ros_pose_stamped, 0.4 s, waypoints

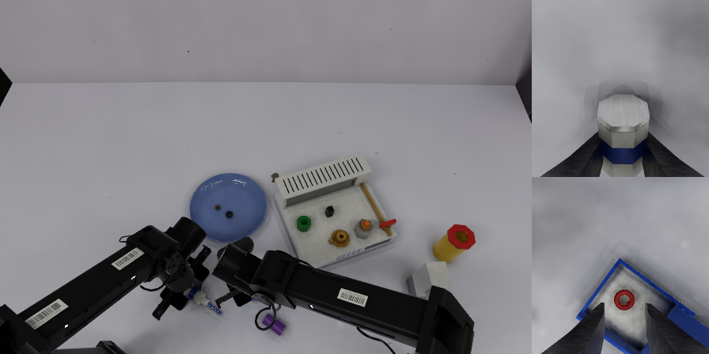R 189 37 59, 29 19 -94, 51 -86 -1, 28. L 167 163 20, -9 -16 -98, 84 -54 1, 28. Camera -45 -5 877, 52 2 -85, 2 -100 -1
right_pose: {position: {x: 0.1887, y: 0.0373, z: 0.0595}, orientation: {x: -0.950, y: -0.259, z: -0.169, w: 0.052}}
right_gripper: {position: 0.0282}
left_pose: {position: {x: 0.1674, y: 0.1627, z: 0.0202}, orientation: {x: 0.873, y: 0.478, z: -0.078, w: 0.050}}
left_gripper: {position: 0.0278}

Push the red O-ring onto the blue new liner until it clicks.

right_pose: {position: {x: 0.1890, y: 0.0370, z: 0.0171}, orientation: {x: -0.950, y: -0.257, z: -0.169, w: 0.051}}
right_gripper: {position: 0.0276}
left_pose: {position: {x: 0.1674, y: 0.1626, z: 0.0202}, orientation: {x: 0.873, y: 0.478, z: -0.078, w: 0.050}}
left_gripper: {position: 0.0162}
